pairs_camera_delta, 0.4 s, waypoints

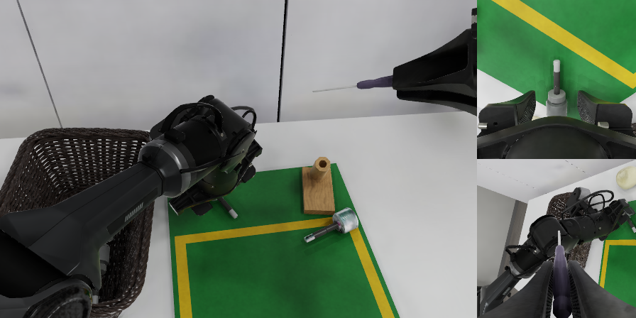R 154 -70 433, -82 4 56, 53 38 76, 10. L -32 47 725, -3 34 94, -78 58 -23, 52. Camera 583, 0 -71 -71

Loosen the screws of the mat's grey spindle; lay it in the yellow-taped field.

R: grip=-10 | L: position x=-11 y=-5 z=+22 rotation rx=+1.6 ry=+0.6 rz=-0.6 grip=-1
